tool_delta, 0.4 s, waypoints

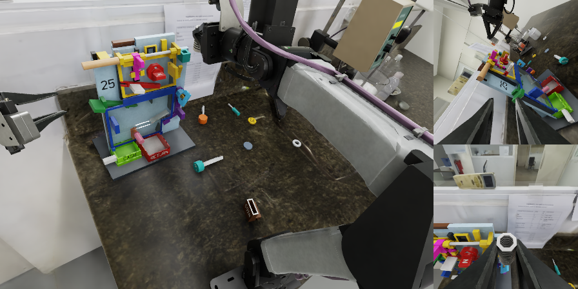R 17 236 513, -56 27 78, 81 0 58, 22. L -226 331 337, 72 2 69, 37 83 -41, 28. Camera 597, 15 74 66, 98 -20 0

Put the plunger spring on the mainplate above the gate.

R509497528499504500478 L500500500500500500499
